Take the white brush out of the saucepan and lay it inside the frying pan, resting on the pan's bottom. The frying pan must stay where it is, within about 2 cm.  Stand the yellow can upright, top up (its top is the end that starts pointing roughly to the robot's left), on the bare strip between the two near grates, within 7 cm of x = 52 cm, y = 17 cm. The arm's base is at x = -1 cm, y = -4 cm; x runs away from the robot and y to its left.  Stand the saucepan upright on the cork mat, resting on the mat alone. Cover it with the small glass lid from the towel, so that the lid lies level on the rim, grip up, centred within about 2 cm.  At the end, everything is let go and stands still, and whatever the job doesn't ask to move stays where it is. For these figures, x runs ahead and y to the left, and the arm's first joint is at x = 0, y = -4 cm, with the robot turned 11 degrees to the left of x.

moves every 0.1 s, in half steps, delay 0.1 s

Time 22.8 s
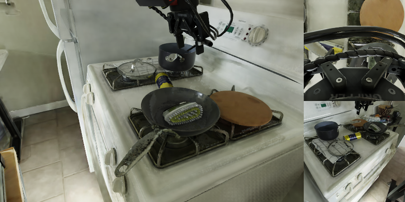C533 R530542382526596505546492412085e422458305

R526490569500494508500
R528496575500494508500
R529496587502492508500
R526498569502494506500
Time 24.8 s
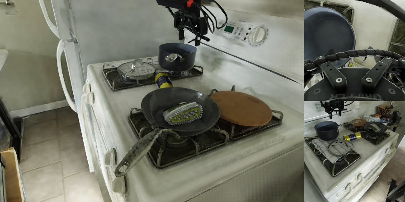C533 R538550430512599512557503418085e449488333

R519506509
R519506507
R520504502497504497500
R518502498496504495500
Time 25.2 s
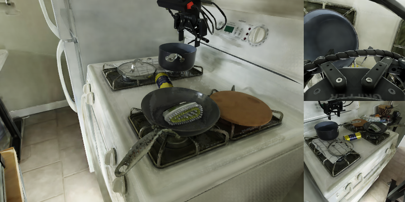C533 R538551433511599513558504418085e450491335

R519498494496504495500
R517496493496504495500
R514496491494504495500
R513496490494504495500
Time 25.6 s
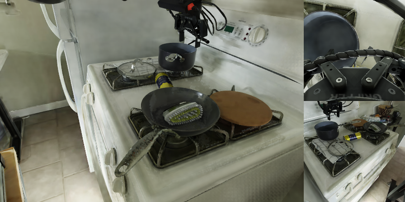C533 R539552433511599513557504418085e451492336

R514496491496502495500
R511498495
R507500496
R503502497
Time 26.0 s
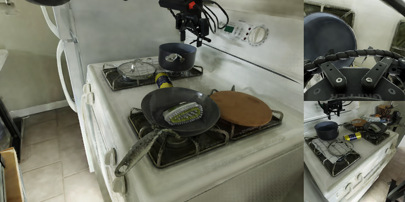C533 R540551432513599512557502418085e451493336

hold
hold
hold
hold
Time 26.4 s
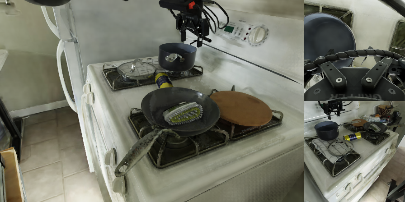C533 R541551432513599511557502418085e451493336

R500522500500500500460
R500538500500500500460
R500550500500500500460
R500542500500500500467
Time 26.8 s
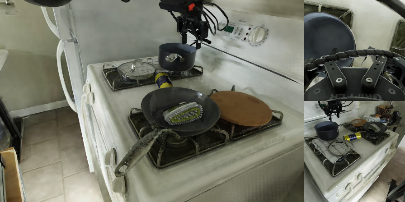C533 R541553432513599511557502418069e451493336

R499538498500500500476
R499530498502500499485
R499526498501500497495
R497524497
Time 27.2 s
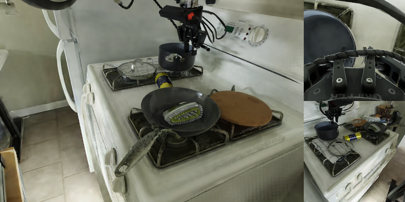C533 R541559432513599510556501417040e452494336

R496522495
R496520495
R496520495
R498516494
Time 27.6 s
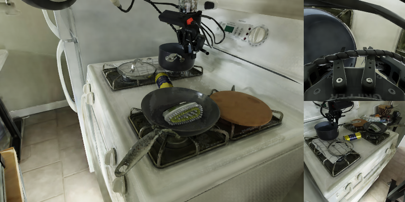C533 R541563433513599510556501417040e452494336

R498510494
R498506494
R498502494
R498502494
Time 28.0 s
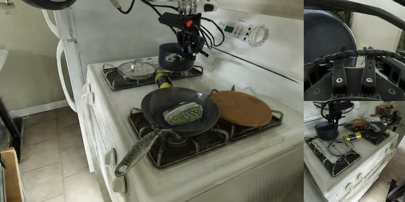C533 R541564433513599510556501417040e452494336

R498500492
R498498492
R496494493
R494492495
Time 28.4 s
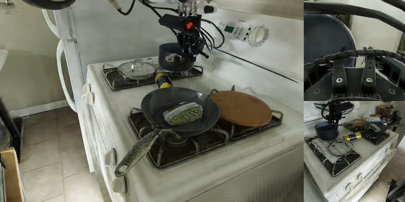C533 R541565432514598511556501417040e452494336

R493494498
R496496499
hold
hold
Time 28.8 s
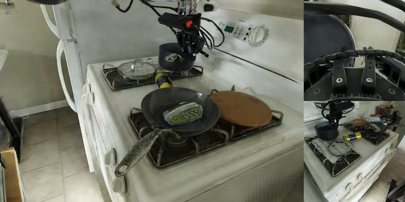C533 R541564432514598511556501417040e451492335

R501504502
hold
hold
hold
